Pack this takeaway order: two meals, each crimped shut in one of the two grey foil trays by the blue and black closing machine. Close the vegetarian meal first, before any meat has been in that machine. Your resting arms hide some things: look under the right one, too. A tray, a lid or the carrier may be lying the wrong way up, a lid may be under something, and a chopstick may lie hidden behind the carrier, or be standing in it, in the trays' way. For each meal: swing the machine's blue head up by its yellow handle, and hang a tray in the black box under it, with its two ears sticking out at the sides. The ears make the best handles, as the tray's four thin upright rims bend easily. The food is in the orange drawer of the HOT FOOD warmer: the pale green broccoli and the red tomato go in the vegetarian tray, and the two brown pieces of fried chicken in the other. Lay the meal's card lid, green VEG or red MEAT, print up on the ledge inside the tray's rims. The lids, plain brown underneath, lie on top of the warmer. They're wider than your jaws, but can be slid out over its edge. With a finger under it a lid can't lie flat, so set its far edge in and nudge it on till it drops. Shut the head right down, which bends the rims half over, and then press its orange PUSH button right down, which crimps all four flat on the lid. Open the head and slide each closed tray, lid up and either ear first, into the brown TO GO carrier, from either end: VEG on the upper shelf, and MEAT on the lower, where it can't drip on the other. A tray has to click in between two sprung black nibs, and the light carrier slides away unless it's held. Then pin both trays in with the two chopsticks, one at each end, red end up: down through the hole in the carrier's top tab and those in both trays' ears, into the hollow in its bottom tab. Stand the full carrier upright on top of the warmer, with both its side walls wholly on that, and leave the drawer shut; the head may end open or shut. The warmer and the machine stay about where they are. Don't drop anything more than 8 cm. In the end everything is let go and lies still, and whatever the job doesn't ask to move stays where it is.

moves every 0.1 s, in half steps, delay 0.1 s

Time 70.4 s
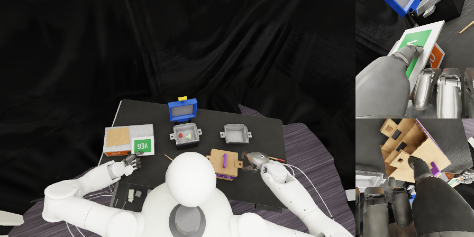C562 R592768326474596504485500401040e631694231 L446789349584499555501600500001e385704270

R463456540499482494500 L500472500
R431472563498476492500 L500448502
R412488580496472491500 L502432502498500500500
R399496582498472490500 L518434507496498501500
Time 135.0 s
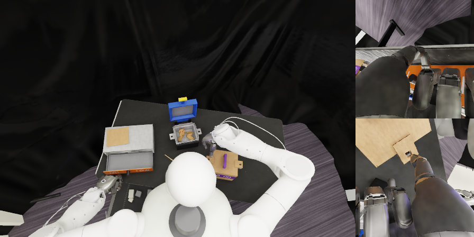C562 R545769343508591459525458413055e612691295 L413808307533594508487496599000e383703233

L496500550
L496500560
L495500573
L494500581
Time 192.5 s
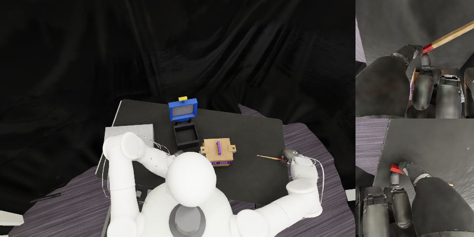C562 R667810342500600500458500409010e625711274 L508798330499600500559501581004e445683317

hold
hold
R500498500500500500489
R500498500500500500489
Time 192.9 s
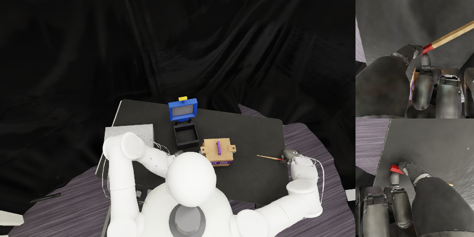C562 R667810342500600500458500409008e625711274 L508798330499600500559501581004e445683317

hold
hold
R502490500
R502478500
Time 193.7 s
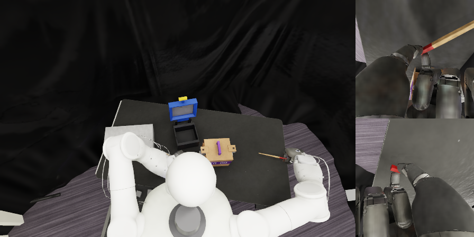C562 R667802342500600500458500409005e628704269 L508798330499600500559501581004e445683317

R500482500
R502496500
hold
hold
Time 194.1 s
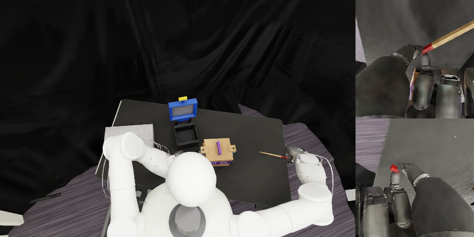C562 R668798342500600500458500409005e629702267 L508798330499600500559501581004e445683317

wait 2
R495488505500506508498
R494476509501510516498
R488468523510518531498
R480468533517524541498
R474474540524524546498
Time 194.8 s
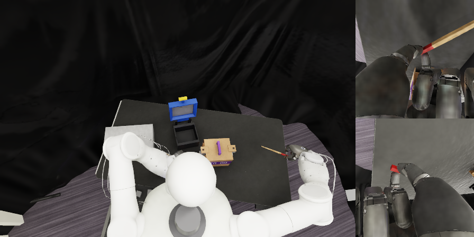C562 R666793346483598506448496414005e628702268 L508798330499600500559501581004e445683317

R473476545529524549498
R471482545529524549498
R469484545529526549498
R470486543529526549498
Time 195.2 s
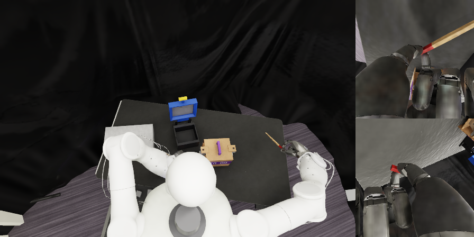C562 R660788356452582532435492424005e627708270 L508798330499600500559501581003e445683317

R470486543529526549498
R468488543529526549498 Le510494500
R468488543529528549498 Le510494500
R468488543527528550498
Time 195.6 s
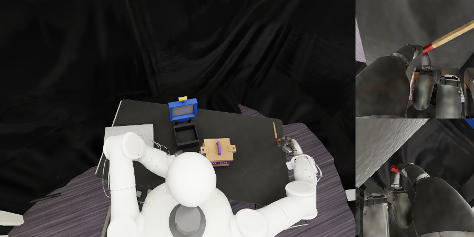C562 R653784365436550559426481436005e624716272 L508798330499600500558500581003e446683317

R468488543527528550498e485542495
R466488542527528550498e486542493
R472488541525530550498
R470486541523530550498
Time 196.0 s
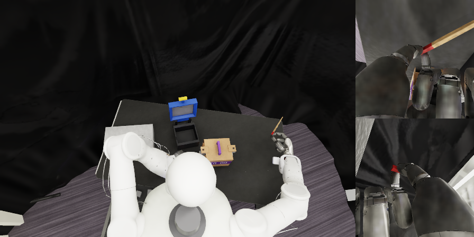C562 R647781375440511579423464447005e621724272 L508798330499600500559501581003e446682317

R467486539521530553498
R469484537519530553498 L502494502498496490499
R469482535517530552498 L505488503494494483499
R468480533515530552498 L515456511489488468499
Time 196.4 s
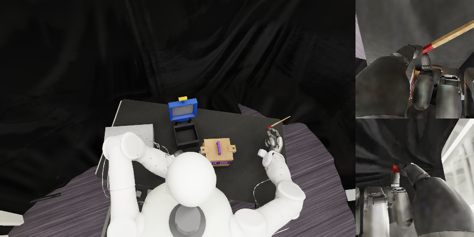C562 R640777383463478590431442457005e618729273 L509797330504600499557499582003e443683317

R468478533513528554498e484530493 L526426519486484454499
R469476529512528557498e485530489 L532404528485480448499e423492475
R470476523508526558498 L537392529482480444499e425500473
R465468518506522558498 L539390531484480442499
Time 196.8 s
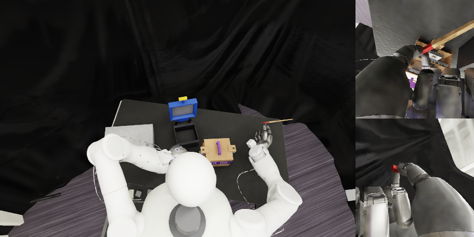C562 R634772390497460592452420464005e615734272 L515780334538592490545491589003e429683313

R464464514504520558498 L537392529484478442499
R462462506500514557498 L536394527482478444499
R461460500498510558498e497518478 L536396527482480444499
R463456489495502556498e501516467 L536394527482480442499
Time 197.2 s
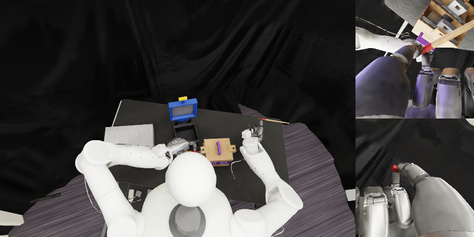C562 R626764392526464589486407467004e616735270 L524757340575565489525488596003e416689308

R457456480493494555498 L537394529482480442499
R453448469493484553498 L538402527482480444499
R449446460493476553498 L536410527483480446500
R447446452495470552498 L528448519486484454500
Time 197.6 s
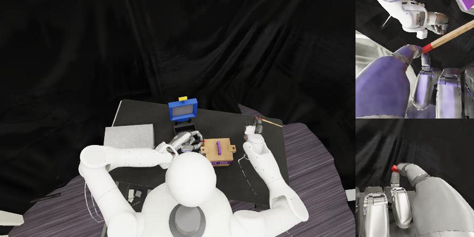C562 R616754387531482593529408473004e619733262 L532735346596527496506494600003e413701307

R446446446497466552498e542442436 L521484512488488464500e516586501
R447448442498464551498 L514514507491490475500e513582495
R447452440498466551498 L505534503494494483500
R449456439499470553498 L502522500498498490500
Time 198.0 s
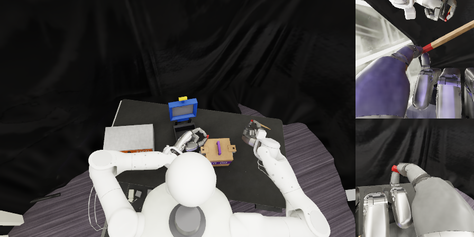C562 R604742375511493599568428487004e628721249 L536732349600503504496501600003e416715307

R449460439499472555498 L502506500
R449466439500478557498
R450472439498484560498
R456480444496492560498 Le494518491
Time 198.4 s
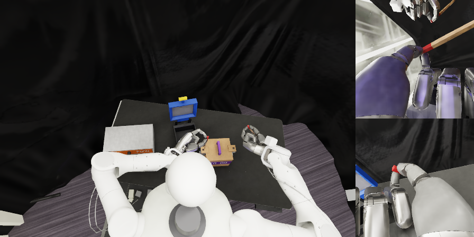C562 R592734362495494600593463502004e629715237 L536734348600500504496502600003e417720307

R458484447494496558498 Le494522489
R467494458492504551498e481524457
R473502467491510545498e482516463
R483512479490510531498
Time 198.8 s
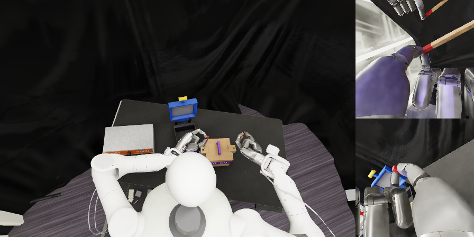C562 R584731352497497600600504503004e624724228 L536734348600500504496502600003e416722306

R494518489490510520498
R497510496494506509498 Le496514493
Le496514493
hold
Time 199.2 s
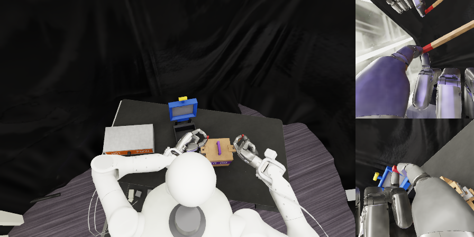C562 R582734350502502600599517497004e622726224 L536734348600500504496502600003e416723305

hold
hold
R500502498501500496498 L498510500501500504500
R498506498502500491498 L496520501
R498508498501500487498 L496520499
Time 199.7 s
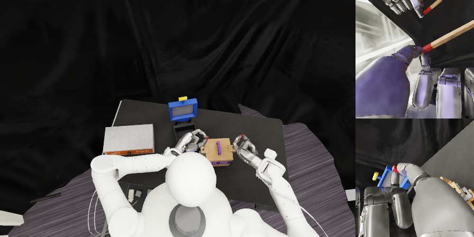C562 R582734350502502600599514497004e622726224 L536735349600501504496502600003e416724305

R498508498501500487498 L500518498
R500514500500500492498 L500510500
R500518500 Le498520488
R500508500e494514499 Le496518489
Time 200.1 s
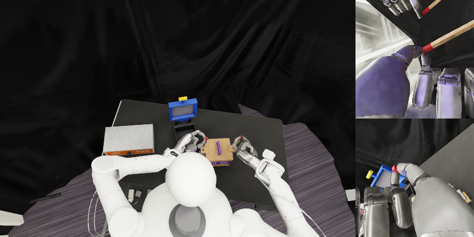C562 R582737350502501600600507497004e622726224 L536738348600501504496501600003e416726304

Re493512497
hold
hold
hold
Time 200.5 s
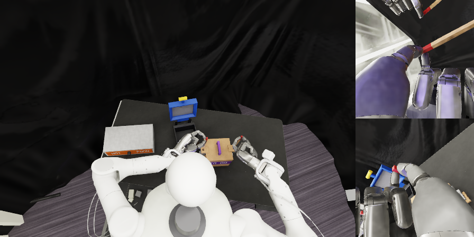C562 R582737350503501600600508497004e622728224 L536738348600501504496502600003e415728303

R500510500 L500508500
R500518500 L500518498
R500524498 L500526498
R500530500 L500530498
R500534500 L502534498
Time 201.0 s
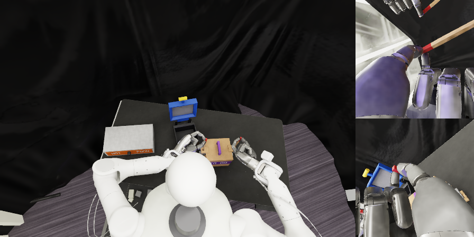C562 R582741349502501600600507498004e621729224 L535742349600501505495502600003e416730302

R500536500 L502538498e505534483
R500540500 L502544498e506540480
R500546502 L500550498
R500548502 L502550498
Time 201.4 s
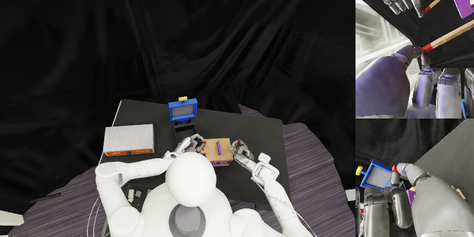C562 R582750349502501600600507498004e620731224 L535751349600502504496502600003e418736299

R500548500 L502550498
R500550500e484526501 L502552498
R500550500e482528502 L502554498
R500544500 L502546498e512534479
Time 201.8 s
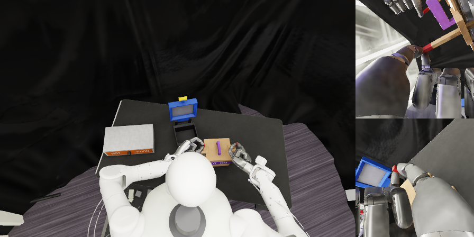C562 R582762350503501600600507497004e617736225 L535764348600502504496501600003e421742297

R500536500 L502538498e512532479
R500528500 L502530498
R500522500 L502522498
R500510500 L502512500
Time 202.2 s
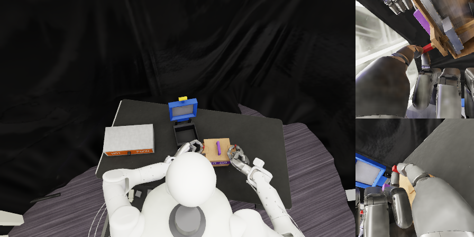C562 R582768349502501600600507498004e615738226 L535770348600502504496502600003e423746294

hold
hold
hold
R500500500500500500523 L500500498500500502524
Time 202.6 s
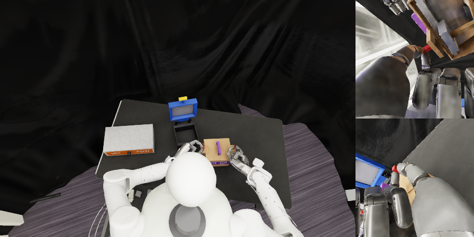C562 R582769349503501600600507497004e615739226 L535771349600502504496502600003e423747294

R500500500500500500523 L500500498500500502524
R500500500500500500515 L500500500500500500516
hold
hold
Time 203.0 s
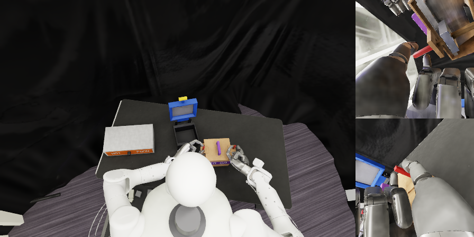C562 R582769349503501600600507497022e615739226 L535771348600502504496502600022e423747294

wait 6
R500500480 L479500498
R500500461 L459498498
R503498444500504498500 L449498498506504507511
R507496433502506498500 L449498498511508512511
